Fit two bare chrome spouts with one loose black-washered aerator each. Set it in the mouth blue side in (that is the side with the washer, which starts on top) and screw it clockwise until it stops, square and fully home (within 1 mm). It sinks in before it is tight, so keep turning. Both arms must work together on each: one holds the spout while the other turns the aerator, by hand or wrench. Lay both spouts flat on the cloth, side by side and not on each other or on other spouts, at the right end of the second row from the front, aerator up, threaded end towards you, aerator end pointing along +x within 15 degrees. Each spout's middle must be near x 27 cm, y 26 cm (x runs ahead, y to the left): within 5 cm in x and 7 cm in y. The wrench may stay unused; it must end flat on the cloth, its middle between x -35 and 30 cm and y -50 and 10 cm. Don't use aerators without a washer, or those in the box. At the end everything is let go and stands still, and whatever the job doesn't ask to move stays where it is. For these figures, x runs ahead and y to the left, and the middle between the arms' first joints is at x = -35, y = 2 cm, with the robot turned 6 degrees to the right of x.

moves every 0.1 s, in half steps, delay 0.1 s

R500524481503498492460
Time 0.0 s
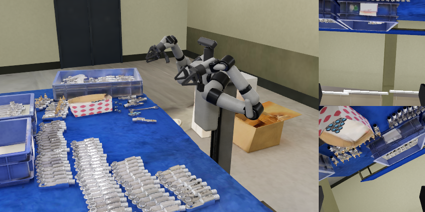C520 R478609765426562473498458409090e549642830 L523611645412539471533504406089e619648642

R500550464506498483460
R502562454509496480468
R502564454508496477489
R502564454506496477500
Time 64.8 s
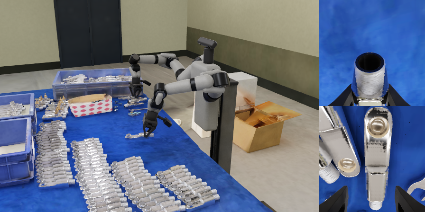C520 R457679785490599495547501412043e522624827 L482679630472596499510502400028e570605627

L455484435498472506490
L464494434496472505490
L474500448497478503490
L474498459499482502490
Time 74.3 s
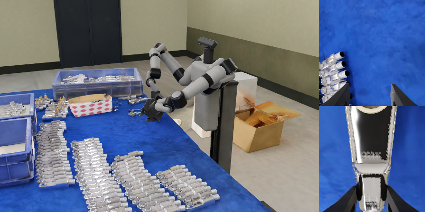C520 R496682712503597476599500511027e499599794 L479653632444564553576564503037e578590628

R538510441499470502490 L499484515521482506500
R541510438500468500490 L501484515522482504500
R537508443502472501490e490484426 L499482515520484503500
R531514456501474503490 L498482516524482504500
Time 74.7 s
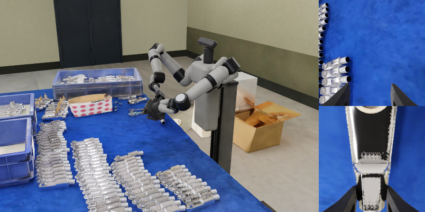C520 R503685700508597477596499530027e496597781 L480651635437554557574564521037e582589629

R526520465499474502490 L499482521528478506500
R513516475497480501490 L502484524530476505500
R507516488499486502490 L502480524530478505500
R503512499500492500490 L503478522532478505500
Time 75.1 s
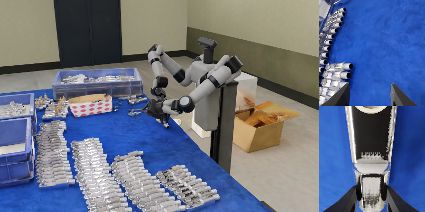C520 R507689694510597478590500543027e494597772 L481648640428540557568559544037e584587630

R503512499 L503482522532476505500
R500500500500500500490 L500500500500500500500
R500500500500500500490 L500500500500500500500
R501490503 L497496490502494501500
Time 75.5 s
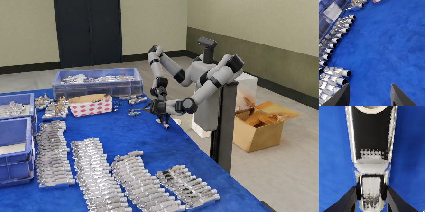C520 R507689693511597477590500544027e494599772 L482647643423532556563553557037e586586630

R501490503 L501502503506494500500
R499494502
R499496504 L497500497
R501496504 L497498497
R501494504502500501520 L497492501506492502500
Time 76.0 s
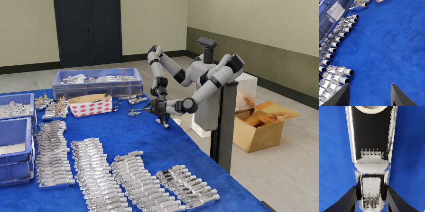C520 R507689693511597478590500544027e494599772 L482646643422530555562552559037e586585630

R501494504502500501520 L497488508514488503500
R501496503500498500515 L500488513518486502500
Re505482493 L498486512516486504500
Re505480491 L499492508510490502500
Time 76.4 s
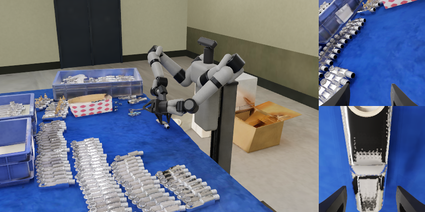C520 R508689694512597478590499544046e494599772 L481645645417523551556547569037e587585631

R497496497 L500494506510492502500
R500504500 L502494505512488502500
R500504500 L504494512516488502500
L503492514516490502500
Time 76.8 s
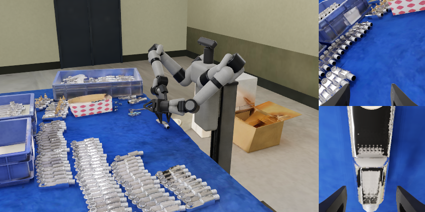C520 R507688694511597478589500545046e494597772 L482644647414518547550541576037e588585631

L501494504510494502500
hold
hold
hold
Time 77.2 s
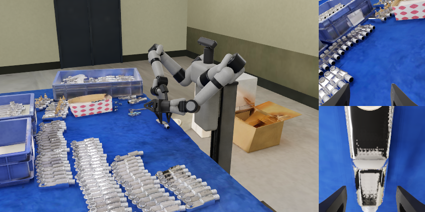C520 R508688694512597478590500545046e494596772 L482643648412515545547536580037e588585631

hold
R493476508502506501500
R486452514502512501500
R469454533503522503500
R458470546502530501500
R454486558504536501500
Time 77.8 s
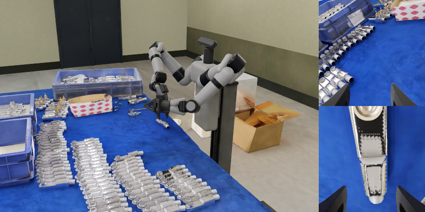C520 R504682698510597479594498535046e496593777 L482643648412515545547536580037e588585631

R447492559504540501500
R467492537502524501500
R467492537502524501500
R461494550506532502500
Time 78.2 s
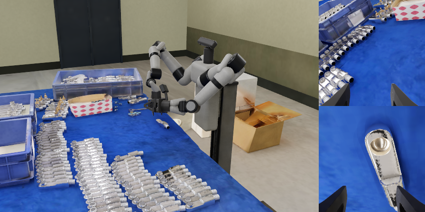C520 R496680707505598479599498513046e498594788 L482643648412515545547536580037e588585631

R466496541504526501500e508520541
R466492536501524503500e509520539
R460494547502532501500
R470494536502524501500
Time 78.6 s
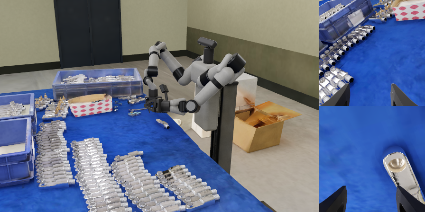C520 R489680715500598481600499494046e500596794 L482643648412515545547536580037e588585631

R467494537504526501500
R457492548504532501500
R463492538502524501500
R465492538502526501500
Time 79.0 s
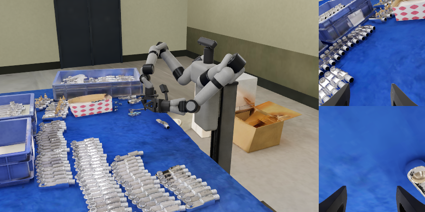C520 R483679724497599483597498475046e502598801 L482643648412515545547536580037e588585631

R459492549504532501500
R464492540504524501500
R466490536502524501500
R461494550504532501500e512516526
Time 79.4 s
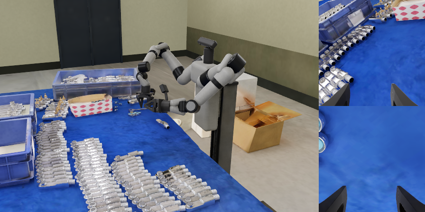C520 R476678731495599486591499458046e505600806 L482643648412515545547536580037e588585631

R466494541504526501500e511518523
R469494538502524501500
R463498550504530499500
R468500542503524499500
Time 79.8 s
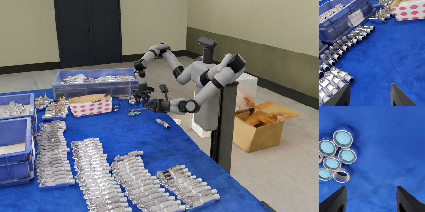C520 R469677739492599490581501441046e506601809 L482643648412515545547536580037e588585631

R466492536500522500500
R461498550503530497500
R465498545503526499500
R467498539501524498500
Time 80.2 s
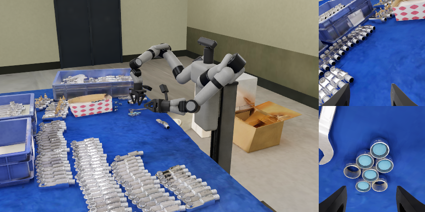C520 R462678748492599493568500427046e508602812 L482643648412515545547536580037e588585631

R462500548501530496500
R463500544503524499500
R469498540500524500500
R462500548501530498500
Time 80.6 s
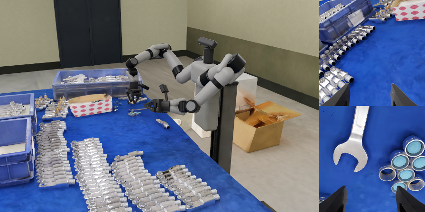C520 R456678756493600495555500416046e508602813 L482643648412515545547536580037e588585631

R463498544500526500500
R464500540503524499500
R460500545501530496500
R463500544503524499500
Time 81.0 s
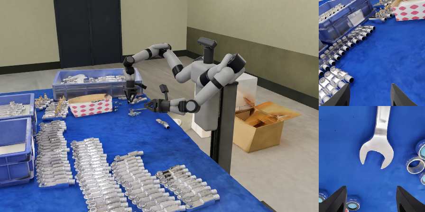C520 R449678764494600496538499407046e509602814 L482643648412515545547536580037e588585631

R467498539503524499500
R460500547503530499500
R462502546504524501500
R467502539503522499500
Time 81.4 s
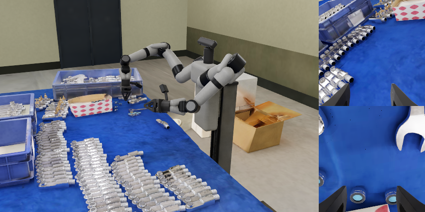C520 R441678773495600498519499402046e507600812 L482643648412515545547536580037e588585631

R464506547502530494500
R467506543503526497500
R477512534501522496500e487512489
R478514532501522496500e486514486
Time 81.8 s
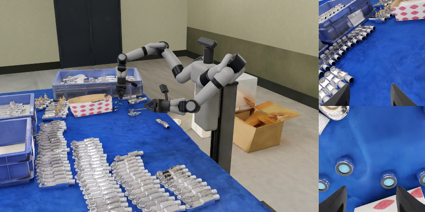C520 R434678781496600500502500400046e505599808 L482643648412515545547536580037e588585631

R472514541503522497500
R487512523501512496500
R493516514501510496500
R496522511499512496500
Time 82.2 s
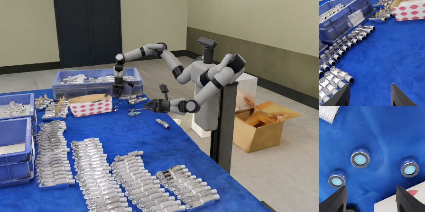C520 R429679787496600501489501401046e502600806 L482643648412515545547536580037e588585631

R497526514499512496500
R496524511501512498500
R497520509501510498500
R499518508501506498500
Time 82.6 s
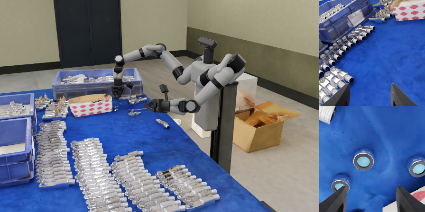C520 R428682788498600500481500402046e501602804 L482643648412515545547536580037e588585631

R501520509501506498500
R502522507501506496500
R502518505
R502512505
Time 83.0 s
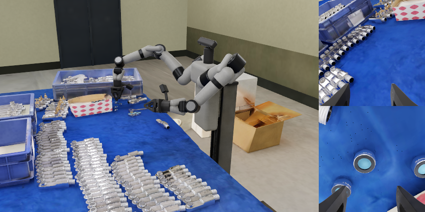C520 R427684789499600500477500403046e500603804 L482643648412515545547536580037e588585631

R503508503
R503506503
R504506501
R504506501
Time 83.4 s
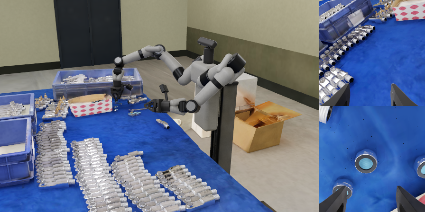C520 R427685789499600501477501403046e500603803 L482643648412515545547536580037e588585631

R504504501
hold
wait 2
R508508501
R515516501
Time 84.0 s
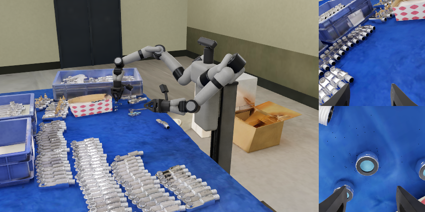C520 R428686789500600501477501403046e500603803 L482643648412515545547536580037e588585631

R516520504
R509516505
R503508503
R499508502
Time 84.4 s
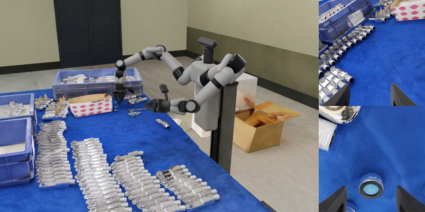C520 R431690790501600501477501403046e501604806 L482643648412515545547536580037e588585631

R496508501
R495506502
R497508501
R497510501
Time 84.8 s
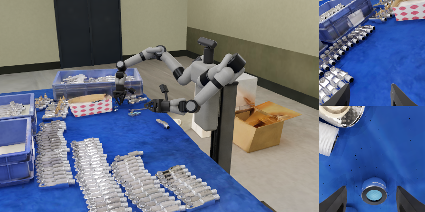C520 R432692791501600502477502403046e502605807 L482643648412515545547536580037e588585631

R496510499
R494508498
R492504497
R492502497
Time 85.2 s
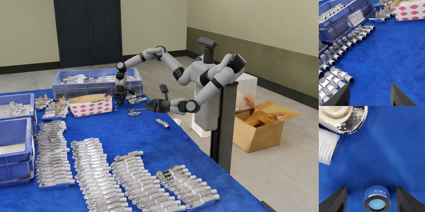C520 R432694791502600502476502403046e501606807 L482643648412515545547536580037e588585631

R493500495497500503465e496492492
R492500497497500503466e496490492
R496498501501500503479
R496498501501502503489
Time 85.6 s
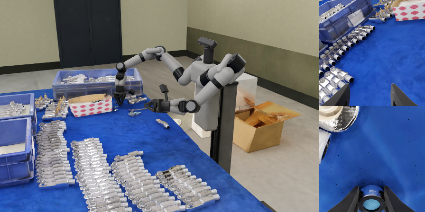C520 R432694790501600500477500403023e501606806 L482643648412515545547536580037e588585631

R497498501501502503489
R497498501500500500489
hold
hold
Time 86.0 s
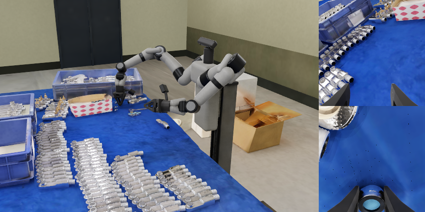C520 R431694790499600501476501403023e501605806 L482643648412515545547536580037e588585631

R503502497
hold
hold
hold
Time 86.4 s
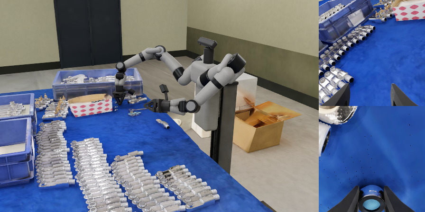C520 R430693790499600501476501403023e501605805 L482643648412515545547536580037e588585631

hold
R500474500 L507502517507508498500
R501448498 L511504534514516497500
R507430481493498502490 L515506540518520496500
R512426462486496503490 L515506541521520495500
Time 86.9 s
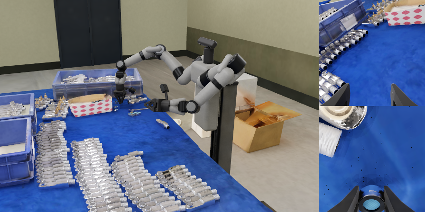C520 R432689790501600500477500403023e502602806 L483642651415513551553532579037e589586631

R528446453481496500490 L514508537519518494500
R534460446478496496490 L513506534516516497500
R534466446478494496490 L511506529514514497500
R532466446479494499490e525502530 L511506529514514497500
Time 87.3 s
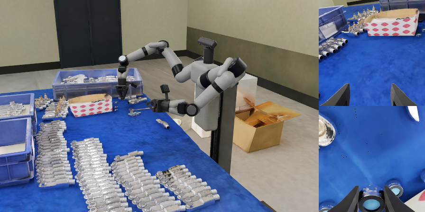C520 R438680780502599487480488403023e506597810 L485644658422509562563521575037e589589629

R534466442477494498490e526506533 L510504531514514497500
R534466440475494498490 L512504532514514497500
R534464442477494498490 L510502531514516497500e512532490
R536464441477494498490 L510502531513516498500e513536488
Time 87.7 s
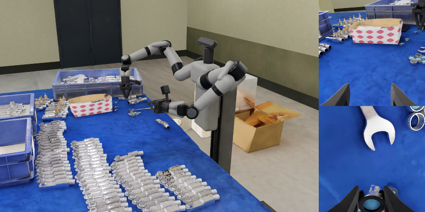C520 R445674769506596472484473405023e511598815 L488644663429504570570513570037e590593627

R534466440475494498490 L509502527513514498500
R532466439475494499490 L509504527512512496500
R533464438475496499490 L509508527513514494500
R535466438475496498490 L509508527512514496500
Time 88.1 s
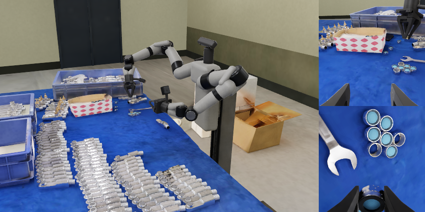C520 R453669758510590458488459410023e514599818 L489644668436499577577506564037e591599626

R531462439475496499490e514524520 L511504529514514497500
R533464438475496499490e512530519 L511504529514514497500
R534470440475494498490 L510504531512516496500
R534470440475494498490 L510504531512516496500
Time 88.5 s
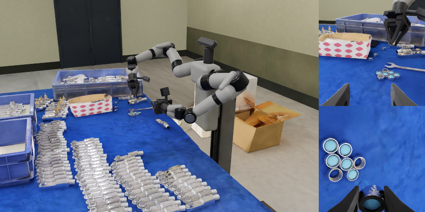C520 R461663746514581444490444417023e516602822 L491645673443493582582500557037e592605624

R535470438475494498490 L512502532514514497500
R538472437475494498490 L513502530514514497500
R535472438475496498490 L511502529514516497500e511552498
R537476439474496495490 L509502529514514497500e511554500
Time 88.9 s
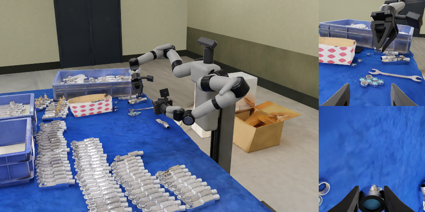C520 R469658734518571432493432427023e517606823 L493646679452487587588492548037e593612623

R539478440474494495490 L508498526511514500500
R536480441476494496490 L504496525508512501500
R540484442479494494490 L502500524509510499500
R540484442479494494490e487506489 L502502524507510498500
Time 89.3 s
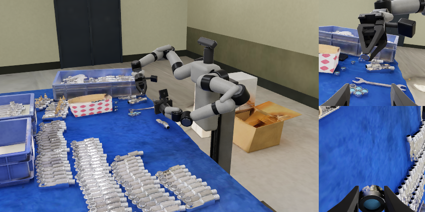C520 R476652722523557421494420441023e515607822 L494646684459480589591488539037e594622623

R539482440479494494490e486508486 L498500523505508498500
R538484441477496494490 L494496523504506499500
R538488448479496494490 L494494521504506501500
R525494466488496498490 L496494516e493510502
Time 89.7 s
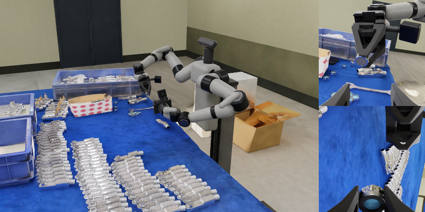C520 R484648710528542414494411455023e513608819 L494646689463476590593484534037e594629624

R519494471492496499490 L496496511500502500500e491500501
R517492470490498498490 L495498509
R519492471490498498490 L494496506500502500500
R515496476492498497490 L495500507
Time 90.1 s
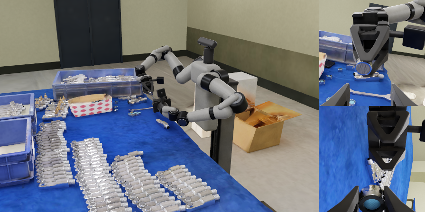C520 R488645704531534411493408462023e510607817 L494645692465474590593484532037e593631624

R511496481494498500490e494512494 L495500507
R508496484496498501490e495516496 L496502505
R503498486494500498490 L497502503498502499500
R503498486 L497502503e490492498
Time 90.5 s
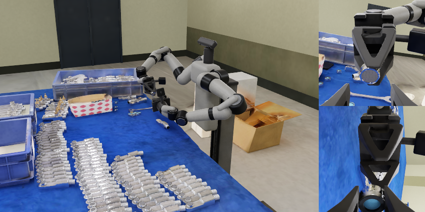C520 R491645701533530411494406466023e509608815 L493644693466474590594484531037e593633624

R505496485496500501490 L497502503e490490498
R505492487494500500490 L499502504500502500500
R503498491
R499500496
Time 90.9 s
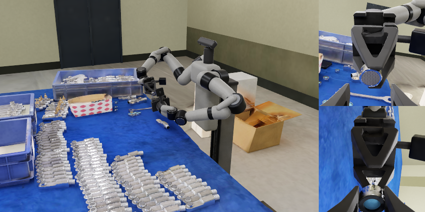C520 R492644699534527410493405469023e508608814 L492644694467474591594483530037e592632624

hold
hold
hold
hold
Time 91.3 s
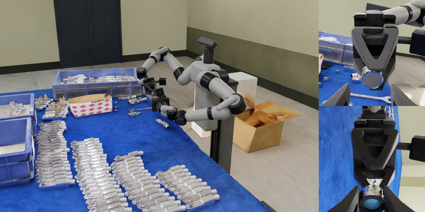C520 R492644698534527410493405469023e508609814 L492644694467474591594483530037e591633624

hold
hold
hold
L497498508
L495496515
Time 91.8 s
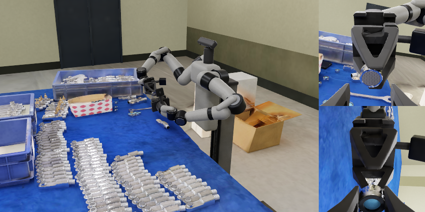C520 R492644698534527410493405469023e508609814 L492644694467474591594483530037e591633624

L494494517
L494494517
L494494517
L497494514e490490498
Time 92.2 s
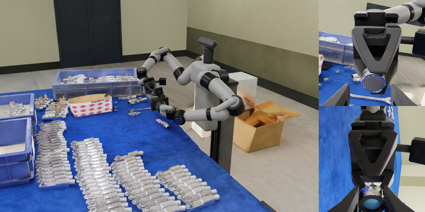C520 R492644698534527410493405469023e508609814 L491644696467474591594484530037e590635625

L500494513e490486498
L495492507
L493494502
L497496503
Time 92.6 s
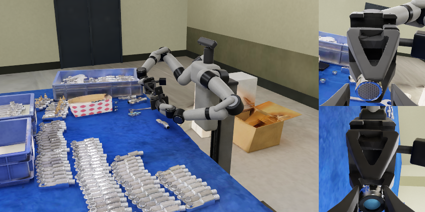C520 R492644698534527410493405469023e508609814 L491643698468474591594483529037e589634625

L497498501500498500474
L497498501500498500474
L497498501500500500486
L499498502500500500489
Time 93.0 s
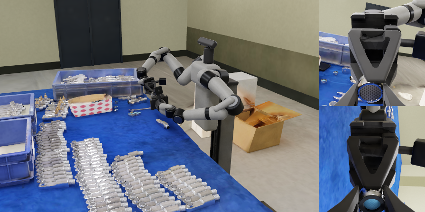C520 R492644698534527410493405469023e508609814 L491643698467474591594483529022e589634625

L499496502500500500489e496490499
L500498500500500500489
L500500500
hold
